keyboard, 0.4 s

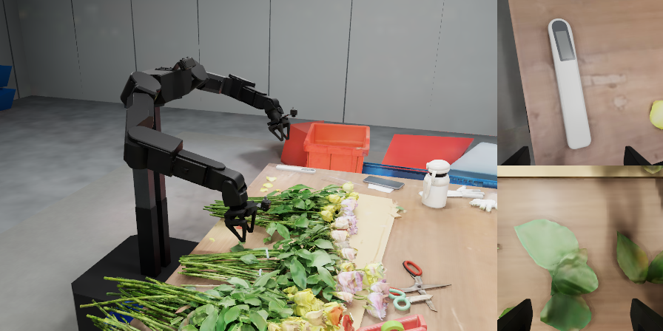R -7 713 1333, 25 96 -10, -36 -1 -93, 64. L 165 641 2129, 36 85 -38, -49 -17 -85, 59. Camera 788, 0 34 94, 100 0 0

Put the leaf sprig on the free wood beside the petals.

R> a4 f33 w6 e1 z2
